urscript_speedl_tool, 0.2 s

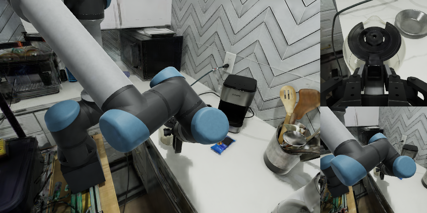R 71 415 448, -12 70 70, 99 0 17, 25. Camera 570, 1 56 83, 100 -1 0

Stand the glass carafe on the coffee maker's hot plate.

speedl(in_tool([-0.002, 0.000, 0.001, 0.00, 0.00, 0.00]), a=5)
rq_move(255)
